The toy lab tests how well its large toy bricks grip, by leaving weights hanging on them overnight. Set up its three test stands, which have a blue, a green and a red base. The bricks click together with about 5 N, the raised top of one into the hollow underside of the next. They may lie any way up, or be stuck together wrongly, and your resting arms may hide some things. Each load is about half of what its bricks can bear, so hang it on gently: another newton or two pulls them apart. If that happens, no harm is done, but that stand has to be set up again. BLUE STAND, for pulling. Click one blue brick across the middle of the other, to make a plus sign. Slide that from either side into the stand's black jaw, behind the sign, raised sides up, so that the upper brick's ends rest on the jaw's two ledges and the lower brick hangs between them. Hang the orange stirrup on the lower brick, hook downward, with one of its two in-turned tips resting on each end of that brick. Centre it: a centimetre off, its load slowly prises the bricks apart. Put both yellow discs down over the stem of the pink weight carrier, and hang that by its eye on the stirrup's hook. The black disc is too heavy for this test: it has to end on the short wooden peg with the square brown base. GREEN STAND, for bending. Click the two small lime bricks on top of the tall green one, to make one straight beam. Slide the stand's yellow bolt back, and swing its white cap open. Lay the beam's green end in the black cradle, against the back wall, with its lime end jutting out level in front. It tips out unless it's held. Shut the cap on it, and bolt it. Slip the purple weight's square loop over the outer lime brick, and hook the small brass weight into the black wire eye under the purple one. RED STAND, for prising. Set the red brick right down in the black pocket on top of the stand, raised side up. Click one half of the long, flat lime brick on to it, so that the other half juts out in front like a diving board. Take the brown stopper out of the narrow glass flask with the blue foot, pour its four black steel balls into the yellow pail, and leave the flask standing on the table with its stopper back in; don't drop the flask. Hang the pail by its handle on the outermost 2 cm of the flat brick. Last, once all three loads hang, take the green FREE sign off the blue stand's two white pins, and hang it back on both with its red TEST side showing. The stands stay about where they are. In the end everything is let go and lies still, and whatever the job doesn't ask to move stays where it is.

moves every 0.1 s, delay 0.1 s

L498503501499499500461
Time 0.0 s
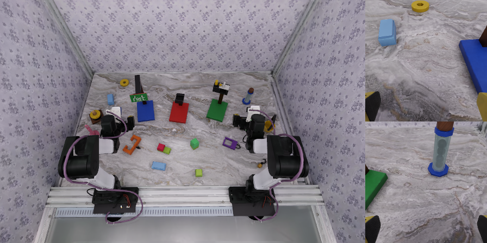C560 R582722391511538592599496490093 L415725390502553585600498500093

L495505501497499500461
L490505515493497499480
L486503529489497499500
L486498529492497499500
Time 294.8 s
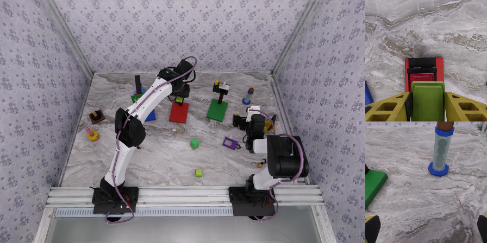C560 R582722391511538592599496490093 L494701409513591539597496478031

L497506505
L498504506
L498503506
L498503506
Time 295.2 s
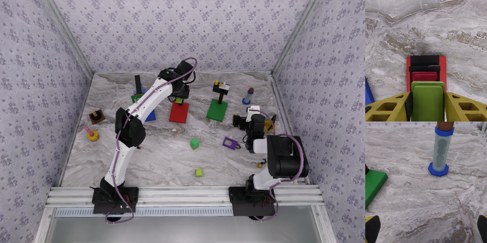C560 R582722391511538592599496490093 L493702409512592538598496479031

L498503506
L498504506
L498503506
L499503504
L499502504
L499502504
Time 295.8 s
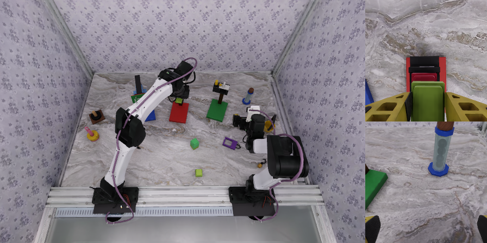C560 R582722391511538592599496490093 L493702409512591539598496479031

L499502504
L499502504
L499502504
L499502504
L499502504
L499503503
L498502502
L498501502
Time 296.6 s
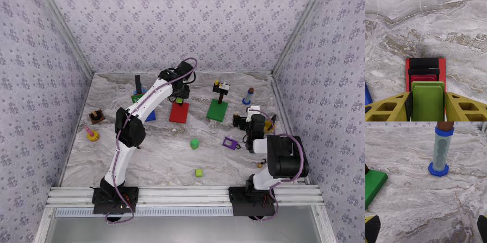C560 R582722391511538592599496490093 L493703409512591539598496479031

L498500502
L498499502
L498499502
L498500501
L498499501
L498500501
L498502501
L498505502
L498505502
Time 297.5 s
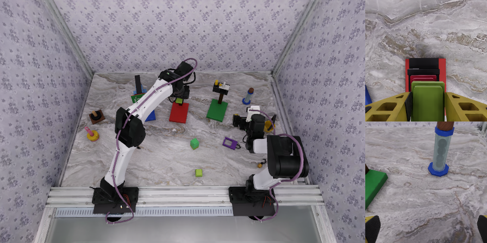C560 R582722391511538592599496490093 L494703409512591539598496479031

L498503502
L498501502
L498499502
L498498502
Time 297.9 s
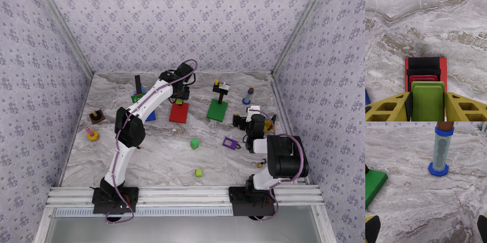C560 R582722391511538592599496490093 L493705409512591539598496479031

L498499502
L498499502
L498498502
L498499501
L498499501
L498499502
L498499501
L498499501
L498499501
L498499502
L498499501
L498499501
L498499501
L498499501
L498499501
L498499501
L498499501
L498500501
L498500501
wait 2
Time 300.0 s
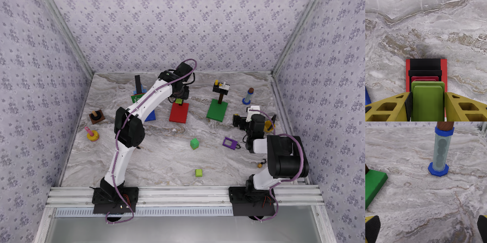C560 R582722391511538592599496490093 L493704410512591540598496479031

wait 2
L499501501
L498502503500499500490
L498502503
L499502502
L500502501
L501502501
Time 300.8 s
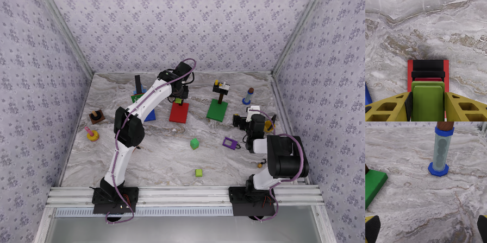C560 R582722391511538592599496490093 L492704410512591540598496480031

L501502501
L500502501
hold
L501502501
L501502501
L501502501
L501502501
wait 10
L500503500
L500503499
L500504499
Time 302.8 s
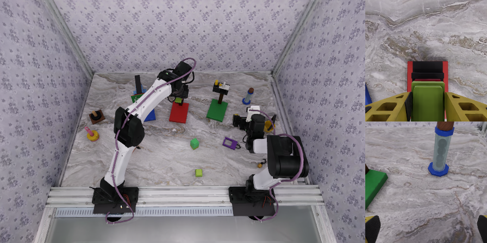C560 R582722391511538592599496490093 L492703411512591541598496480031

L500504499
L500504499
L500504499
L500504499
L500504499
L500503500
L500504499
L500504499
L500504499
L500503499
L500504499
L500503500
L500503500
L500503499
L500503500
L500503499
L500503499
L500503499
L500504499
L500503500
L500503500
L500503499
L500503499
L500503499
L500504500
L500503500
L500503499
L500503500
L500503499
L500503499
L500503500
L500503499
L500503499
L500503500
L500503500
L500503499
L500503500
L500503500
L500503499
L500503499
L500503499
L500503499
L500503500
L500503500
L500503500
L500503499
L500503499
L500503500
L500503499
L500503499
L500503500
L500503499
L500503499
L500503499
L500503500
L500503499
L500503499
L500503500
L500503499
L500503500
L500503500
L500503500
L500503499
L500503499
L500503500
L500503500
L500503499
L500503499
L500503500
L500503500
L500503500
L500503500
L500503499
L500503499
L500503499
L500503499
L500503500
L500503500
L500503499
L500503499
L500503500
L500503500
L500503499
L500503499
L500503500
L500503500
L500503499
L500503499
L500503500
L500503499
L500503499
L500503500
L500503500
L500503499
L500503500
L500503500
L500503499
L500503499
L500503499
L500503499
L500503499
L500503500
L500503500
L500503500
L500503500
L500503499
L500503500
L500503500
L500503499
L500503500
L500503500
L500503500
L500503500
L500503499
L500502500
L500502499
L500502500
L500501500
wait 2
L499502500
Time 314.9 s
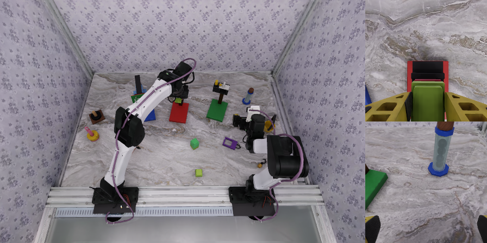C560 R582722391511538592599496490093 L492704411512591540598496480031

L499503500
L499505500
L499506500
L499506500
L499504500
hold
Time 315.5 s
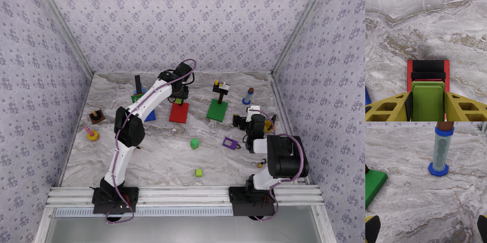C560 R582722391511538592599496490093 L492705410512591540598496480031

hold
hold
hold
hold
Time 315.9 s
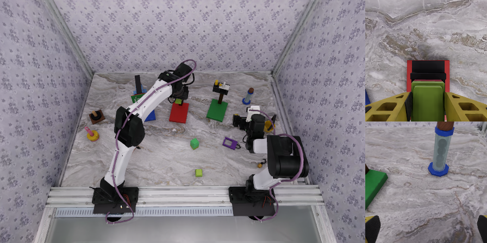C560 R582722391511538592599496490093 L492706411511591540598496480031

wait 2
L499501500
hold
L499502500
L497513495496500502490
L495524491492500504490
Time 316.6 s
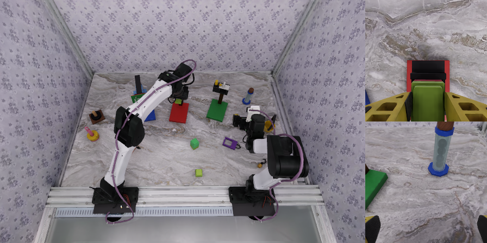C560 R582722391511538592599496490093 L492706410512591540598496480031

L495524491492500504490
L493531487490500505490
L491538484487500507490
L490542481486500507490
L491539482486500507490
L490542480485501508490
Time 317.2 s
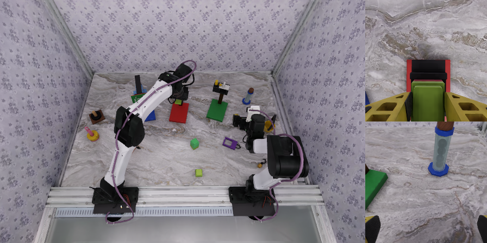C560 R582722391511538592599496490093 L492707410511591539598496481031

L489545479484501508490
L489547478483501509490
L488550476482501509490
L487552475482501510490
L487555474481501510490
L486557472480501510490
L486557473480501510490
L486556472480501510490
L486556472480501510490
L486556472480501510490
L486556472480501510490
L486556472480501510490
L486556472480501511490
L486556472480501511490
L489542479485501508490
L492528486490500505490
L496514493495500503490
L499501500499500500490
L498503498498500501522
L498503498498500501522
L498503498498500501515
L498503498
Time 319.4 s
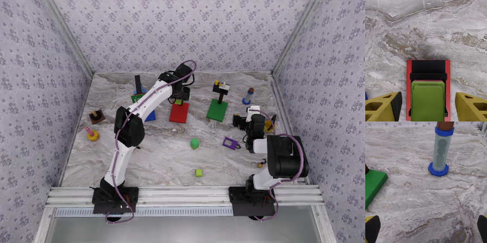C560 R582722391511538592599496490093 L492707410511591539598496481051

L498503498
L498503498
L498502498
L498500498
L499498499
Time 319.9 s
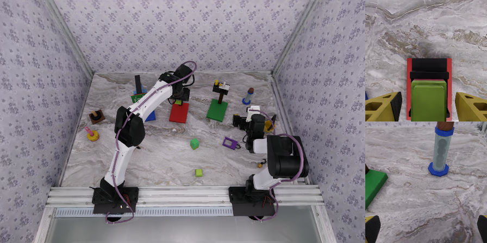C560 R582722391511538592599496490093 L492708410510592538598497481051

L500497500
L500497500
L500497501
L500497501
L500497501
L501497501
L501497500
L501497500
L501497500
L501497500
L501497500
L501497500
L501497500
L501497500
L501497500
L501497500
L501497500
L501497500
L501498500
L501498500
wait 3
L501481496502501498500
L501464492504501497500
L500453485504501497500
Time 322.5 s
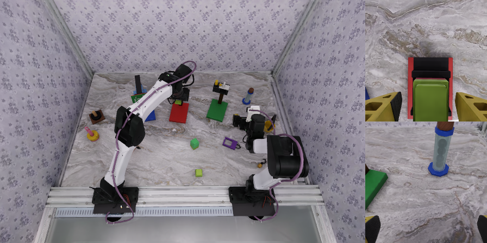C560 R582722391511538592599496490093 L491707410510592538598497481051

L499445479504501497500
L498444475504501497516
L500449473503501497516
L501466467500500499508
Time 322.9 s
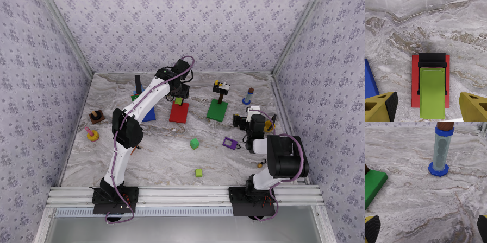C560 R582722391511538592599496490093 L490697407512591539598496481063

L502481462498499500500
L502485456
L501485451
L499481449
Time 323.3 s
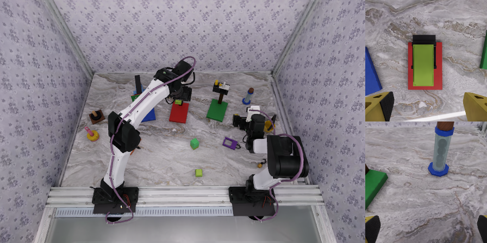C560 R582722391511538592599496490093 L492692397512592537598495480067

L497479450
L495483464502497500500
L489486468501497501500
L483490467500497502500
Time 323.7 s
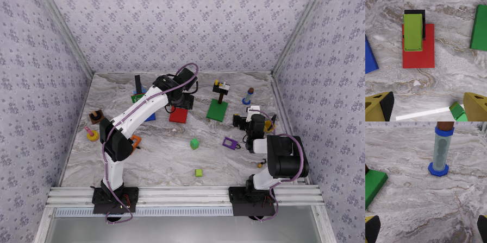C560 R582722391511538592599496490093 L494687383514592537598493480067

L470493465497499502500
L462489465496501501500
L468489475497501500500
L466491480496503500500
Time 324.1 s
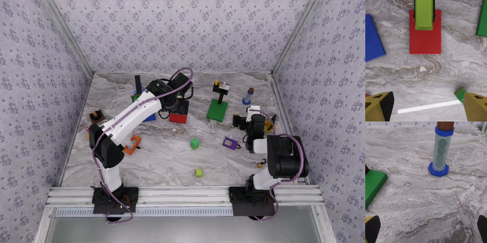C560 R582722391511538592599496490093 L485684374513593535598494481067

L461496482495505501500
L466501483495506503500
L463498482495507502500
L463497482495508501500
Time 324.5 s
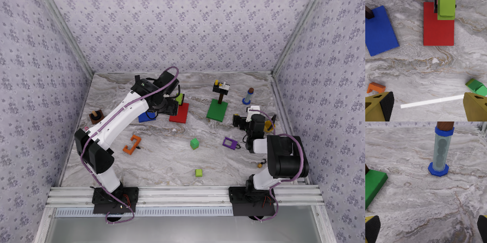C560 R582722391511538592599496490093 L475682372513594532598494480067

L466499483495507501500
L463499482496507500500
L462499481495508500500
L467501482496508500500
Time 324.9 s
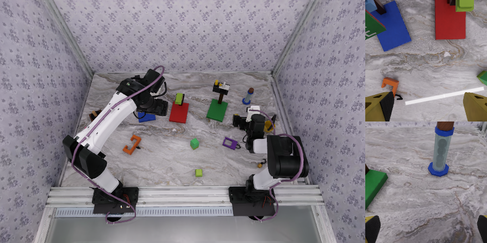C560 R582722391511538592599496490093 L463681370513595528597493478067

L467499482496508499500
L466501478496510498500
L470502479496509498500
L469501476497510497500
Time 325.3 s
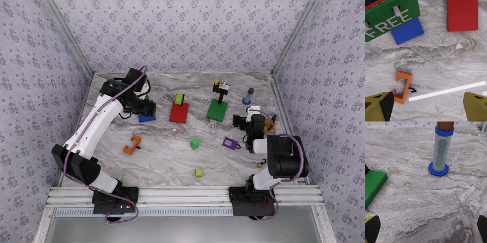C560 R582722391511538592599496490093 L453680368515595526597492476067

L470500474497511496500
L477502477497509497500
L477502473498510497500
L477503469499512496500
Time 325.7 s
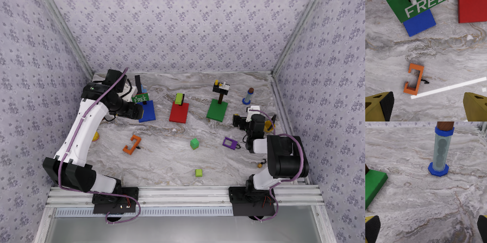C560 R582722391511538592599496490093 L441679364518595525595489472067

L482504473499510496500
L482502470501510495500
L483502468502512494500
L480505462503512493500
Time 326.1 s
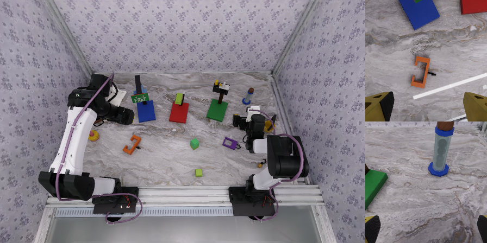C560 R582722391511538592599496490093 L432679358522594525594486468067

L482503460505512493500
L491503460507514493500
L496504462508514494500
L501506465510514494500
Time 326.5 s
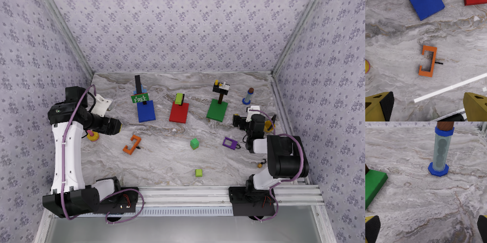C560 R582722391511538592599496490093 L422678348527591532592485465067

L504507467511514495500
L507508472512513495500
L510509476512513496500
L510507488511512498500
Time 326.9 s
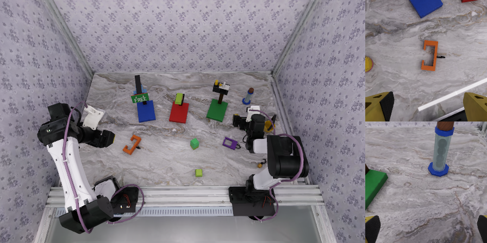C560 R582722391511538592599496490093 L419679341529587539591488460067

L509503499510510499500
L509506499510509499500
L507512496511507499500
L505517494512506500500
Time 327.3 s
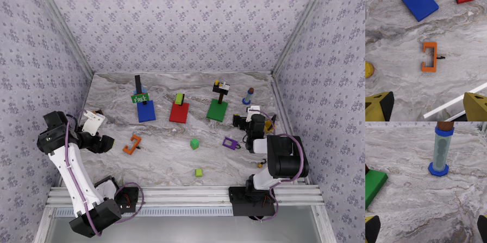C560 R582722391511538592599496490093 L419682338530584544589492454067

L506518496513506501500
L506521500513507501500
L505523503512506501500
L503527505511506501500
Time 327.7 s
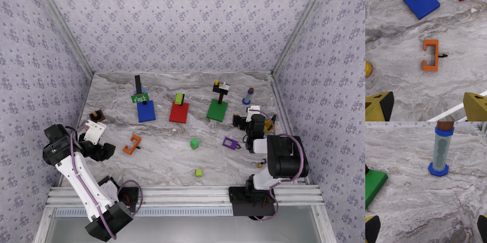C560 R582722391511538592599496490093 L419689335529581550588497453067

L502530506510505501500
L502536507509505501500
L502540507508505501500
L502528508508504501500
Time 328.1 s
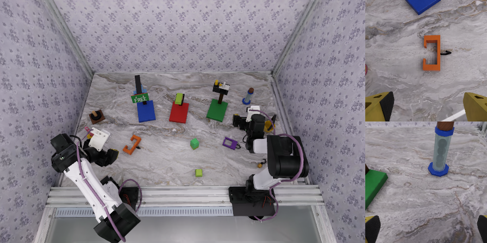C560 R582722391511538592599496490093 L419699335530580552588499452067

L500528507506503502500
L499531505505502503500
L501529503503502502500
L503531503503502502500
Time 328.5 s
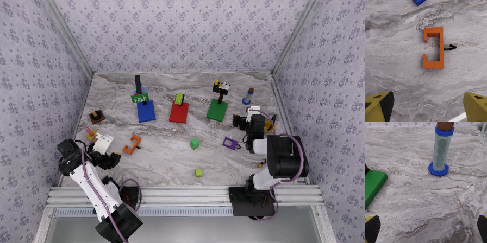C560 R582722391511538592599496490093 L419710335529580552587500451067

L503529505504503502500
L504529504503503501500
L504525505502501500500
L503521507502500499500
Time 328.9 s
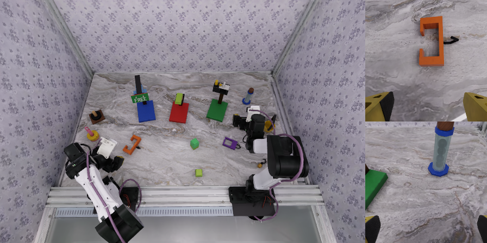C560 R582722391511538592599496490093 L419717336529580552586501450067

L504521507
L502515505
L503513505501499499500
L503512505
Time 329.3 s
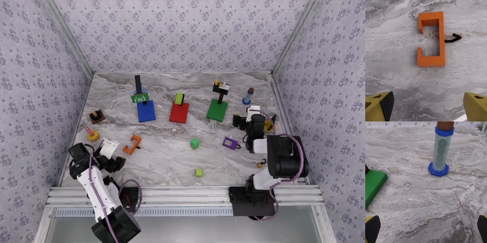C560 R582722391511538592599496490093 L420721337529580552587501450067

L505515505500500498500
L505516504499500497500
L504515504499500497500
L504516504498500497500
